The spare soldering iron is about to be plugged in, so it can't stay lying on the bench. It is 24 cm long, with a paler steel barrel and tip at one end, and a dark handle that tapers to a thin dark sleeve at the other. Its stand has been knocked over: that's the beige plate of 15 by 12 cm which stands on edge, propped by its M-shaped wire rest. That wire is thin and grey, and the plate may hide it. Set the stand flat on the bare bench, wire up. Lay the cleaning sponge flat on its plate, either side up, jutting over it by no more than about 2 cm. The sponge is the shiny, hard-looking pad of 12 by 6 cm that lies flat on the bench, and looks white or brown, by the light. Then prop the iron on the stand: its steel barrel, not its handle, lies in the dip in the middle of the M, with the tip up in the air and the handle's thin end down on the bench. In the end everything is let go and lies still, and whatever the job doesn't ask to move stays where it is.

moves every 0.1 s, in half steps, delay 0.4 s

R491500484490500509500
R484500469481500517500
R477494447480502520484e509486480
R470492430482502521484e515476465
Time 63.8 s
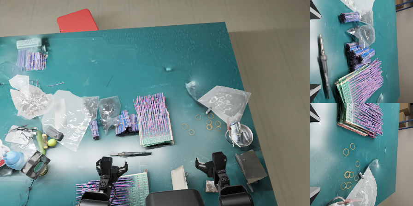C563 R565810339483558580598499522107e585768212 L452812333508558581600499491107e442769206

R465498409480500518463
R457498397479500518472
R454500398479500518461e501450439
R455502407480500518474e514448445
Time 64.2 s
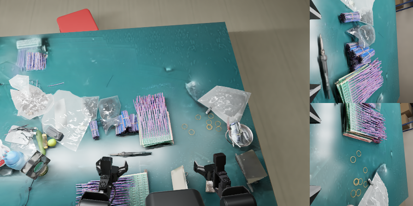C563 R559810329474565571597516521095e584765208 L452812333508558581600499491107e442769206

R462510424481500517483
R463512439481500517494
R469514467481500517500e505504504
R474518489481500517500e513520524
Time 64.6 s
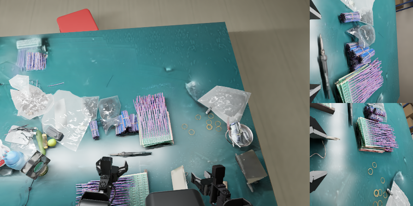C563 R551810312466570563594529518057e584759199 L452812333508558581600499491107e442769206

R495514502491500507500
R502504505
hold
hold
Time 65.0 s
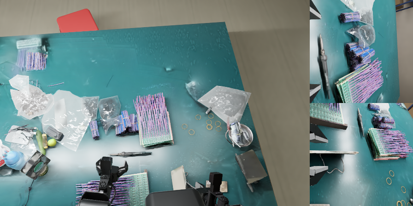C563 R543812302457573553589543513045e584755195 L452812333508558581600499491107e442769206

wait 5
R488514509
R479526516
R476526519e522518527
R479520516e533512527
R486514510
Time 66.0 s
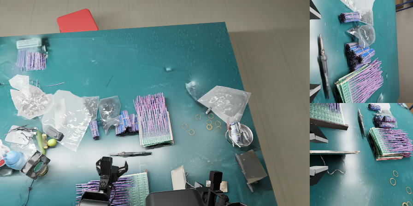C563 R543814303456573551588545512045e585757198 L452812333508558581600499491107e442769206

R486510508
R490510509e525506518
R492510510e533504521
R492512505
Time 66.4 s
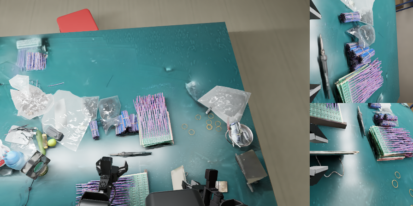C563 R539819306456574551588545512045e589760202 L452812333508558581600499491107e442769206

R489510507
R490510509
R493506508e524502517
R497502503500500500460e525500513
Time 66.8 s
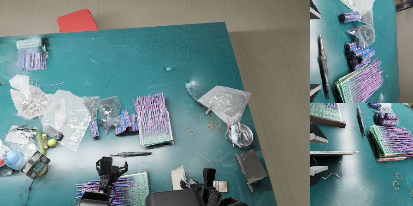C563 R538821307456573551588545512045e592761205 L452812333508558581600499491107e442769206

R501502498500498500460
R498500499500498500465
R498500499500500500485
R500500500500500500491
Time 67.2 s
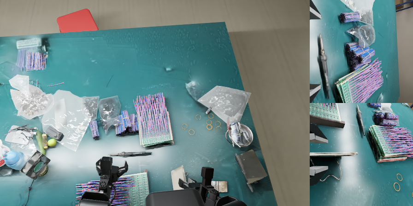C563 R536822308456573551588545511040e594762207 L452812333508558581600499491107e442769206

R500500500500500500491
R500500500500500500491
hold
hold
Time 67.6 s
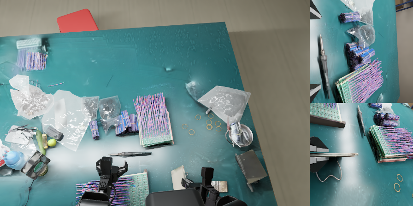C563 R536822308455573551588546512009e596762208 L452812333508558581600499491107e442769206

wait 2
R492490505502488490491
R484480509502478482491
R473470520509468476491
R466464528511462474491
R466466534514460473491
R467468539518460475491
R468476540520460473491
R469480538520460473491
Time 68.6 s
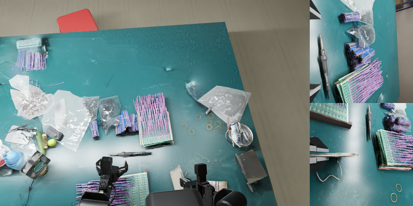C563 R533819309459580544590530531009e598766219 L452812333508558581600499491107e442769206

R471486534522460476491e537494614
R475490533523460477491e545480615
R480496531523458477491
R481496529525458477491
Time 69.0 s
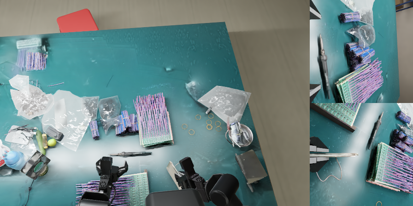C563 R528816315462582542583511555009e601770236 L452812333508558581600499491107e442769206

R486500527528460481491
R489502524528460482491
R496508518528460482491
R498508516531460486491
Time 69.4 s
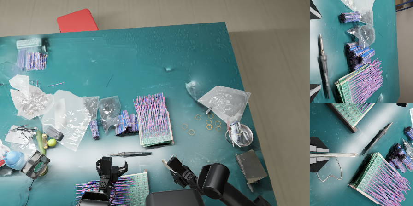C563 R523815321463582544564488576009e609767257 L452812333508558581600499491107e442769206

R505516508530460488491
R511520506529460489491
R516526502529460491491
R520530499531460492491
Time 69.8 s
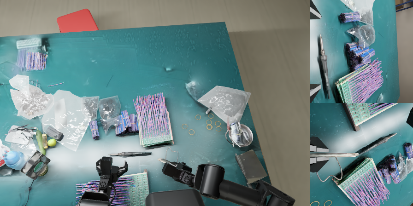C563 R521816325460577550539465585009e616758270 L452812333508558581600499491107e442769206

R524536494528464493491
R525536490527466497491
R525534490522472499491
R526532493517478500491
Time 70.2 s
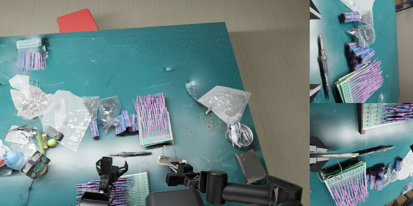C563 R522820327448566553508442581009e624748275 L452812333508558581600499491107e442769206

R514516497509488499491
R508506501
hold
hold
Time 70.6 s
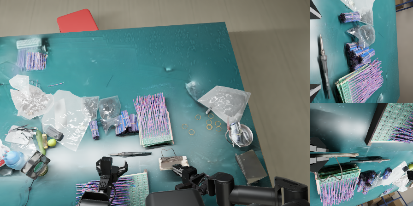C563 R525825325438559552494430571009e627744275 L452812333508558581600499491107e442769206

hold
R501496503500500500515
R499492508500500500515
R498496506500500500526
R497502501502500501517
R500516489502500501513
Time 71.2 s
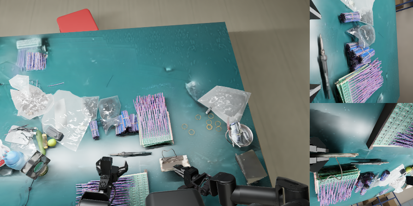C563 R527827325436558551491429569010e628743274 L452812333508558581600499491107e442769206

R501530479500500500506
R501540475
R500542477
R501538481
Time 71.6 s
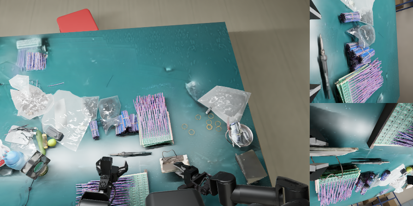C563 R527827325437557552491428569036e627744274 L452812333508558581600499491107e442769206

R502532484
R500522489
R498516493
R498508489
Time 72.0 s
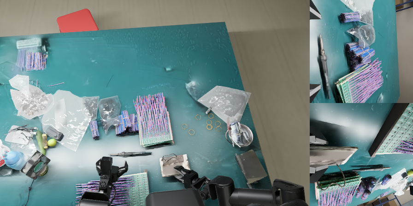C563 R528835321437558551491428569039e626747274 L452812333508558581600499491107e442769206

R498502482
R500500477
R502498477
R502500482
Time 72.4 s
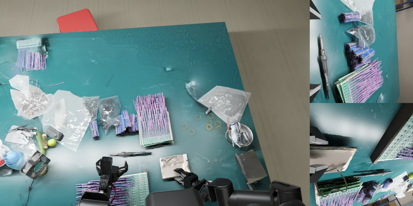C563 R528838320437558551491428569039e625748273 L452812333508558581600499491107e442769206

R500498483
R500496483
R500496483
R502496484
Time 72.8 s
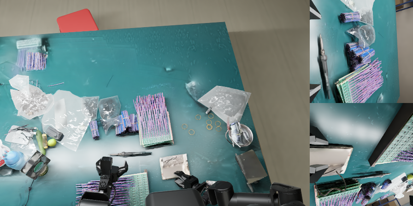C563 R528839316437558551491428569039e625748272 L452812333508558581600499491107e442769206

R500496487
R500498494
hold
hold
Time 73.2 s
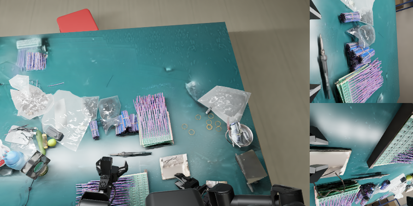C563 R529838313437558551491428569039e626748271 L452812333508558581600499491107e442769206

hold
R507484492493504495500
R514470484485508488500
R538458482473512482500
R564456483467516475500
R596460493469518474518
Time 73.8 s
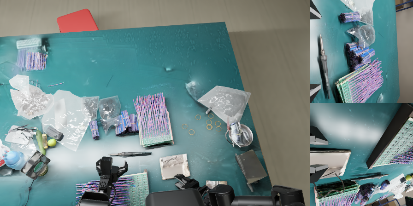C563 R530838312438560551490430571039e628746270 L452812333508558581600499491107e442769206

R610466491469518474518
R627480497468518471526
R625486503469516474517
R615496506471516474518
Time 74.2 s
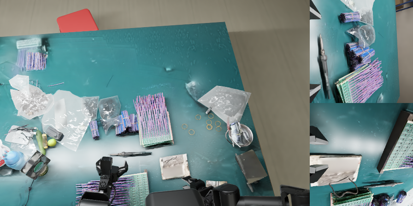C563 R540832307453578542487447584041e633739268 L452812333508558581600499491107e442769206

R604502506472516473510
R579510505473516475506
R561514507473516475500
R530516507476514478500
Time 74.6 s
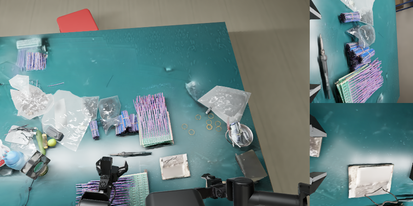C563 R565829305474593525490472595069e639727266 L452812333508558581600499491107e442769206

R509516510481512482500
R498508506490506492500
R498502506
hold
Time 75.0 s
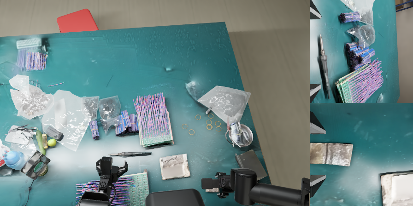C563 R581832304494600506498494600076e639725268 L452812333508558581600499491107e442769206

hold
R498522499
R498538499
R498536495
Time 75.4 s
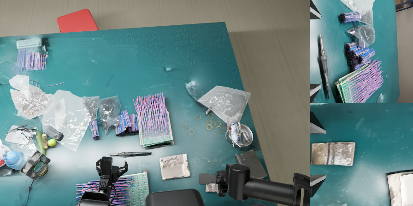C563 R581833305500600500501500600076e636730272 L452812333508558581600499491107e442769206

R499530496
R497526497
R497524497
R499520497
R498518499
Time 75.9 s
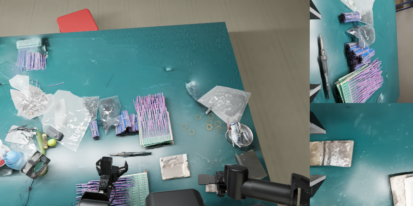C563 R581839305500600500502500600076e635733273 L452812333508558581600499491107e442769206

R498516499
R498516499
R501516498
R498510499500500500460
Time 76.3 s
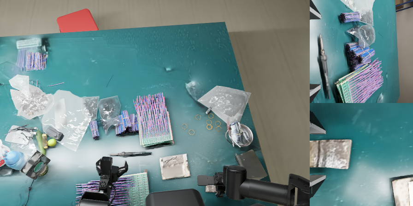C563 R581843305500600500502500600076e633735273 L452812333508558581600499491107e442769206

R498504499500500500460
R498500499500498500470
R500500500500500500480
R500500500500500500480
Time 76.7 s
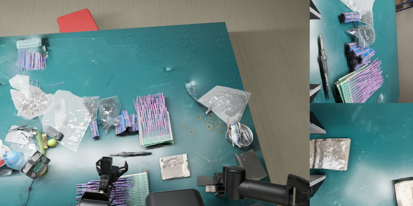C563 R581846305500600500502500600068e633736273 L452812333508558581600499491107e442769206

R498500499500500500480
hold
hold
hold
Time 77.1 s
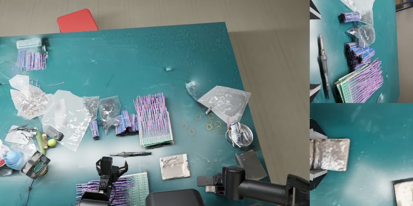C563 R581846305500600500501500600057e632736273 L452812333508558581600499491107e442769206

hold
R489482502500498500490
R479462505500496500490
R447456517501492503490
R427460524502492501490
R400468529501492503490
R390474534501492503490
R385482535501492503490
R387488535502494501490
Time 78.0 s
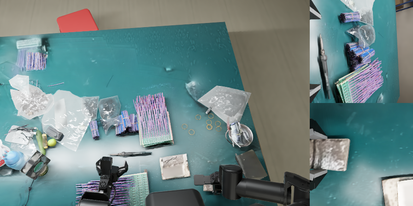C563 R575840306501600499499501600057e630737277 L452812333508558581600499491107e442769206

R394494534502494501490
R397496531500492500490
R416502525500494500490
R430504523502494501490e435516525
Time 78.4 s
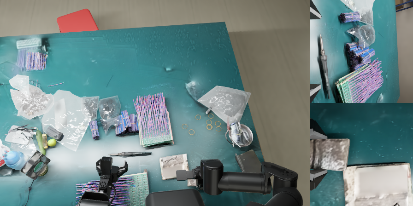C563 R554836311500600499494501600057e617745288 L452812333508558581600499491107e442769206

R451512516500494500490
R464516512500492500490
R484510509
R495504507
